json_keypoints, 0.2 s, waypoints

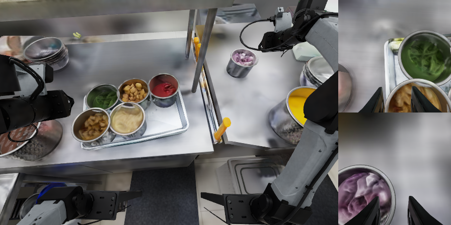R 597 -390 150, 67 -1 -75, 5 -100 5, 32. L 267 314 208, 64 13 -76, 21 -98 0, 32. Camera 56 0 551, 47 2 -88, 2 -100 -1
{"right": {"points": [517.4, -389.4, 239.0, 596.2, -364.2, 148.2, 598.6, -416.3, 150.9]}, "left": {"points": [190.5, 297.7, 299.1, 272.5, 288.5, 208.3, 261.8, 339.3, 208.3]}}

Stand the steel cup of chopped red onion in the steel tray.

{"right": {"points": [512.3, -383.6, 230.8, 585.8, -350.8, 138.0, 590.2, -403.0, 137.8]}, "left": {"points": [190.5, 297.7, 299.0, 272.6, 288.4, 208.2, 261.8, 339.4, 208.2]}}
